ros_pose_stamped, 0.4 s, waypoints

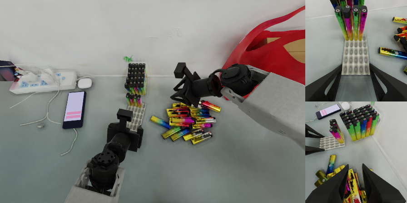R 537 -32 73, 23 65 -72, 91 -41 -7, 36. L 431 134 13, 70 -15 -70, -22 -97 -1, 69. Camera 287 50 532, 43 0 -90, -1 -100 -1
right_pose: {position: {x: 0.5371, y: -0.0325, z: 0.0730}, orientation: {x: -0.786, y: -0.494, z: -0.293, w: 0.230}}
right_gripper: {position: 0.0357}
left_pose: {position: {x: 0.4305, y: 0.1345, z: 0.0132}, orientation: {x: 0.915, y: -0.105, z: 0.387, w: 0.038}}
left_gripper: {position: 0.0688}

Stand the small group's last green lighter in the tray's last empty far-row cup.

right_pose: {position: {x: 0.5540, y: -0.0688, z: 0.0705}, orientation: {x: -0.816, y: -0.488, z: -0.256, w: 0.174}}
right_gripper: {position: 0.0355}
left_pose: {position: {x: 0.4286, y: 0.1341, z: 0.0113}, orientation: {x: 0.918, y: -0.105, z: 0.381, w: 0.040}}
left_gripper: {position: 0.0652}
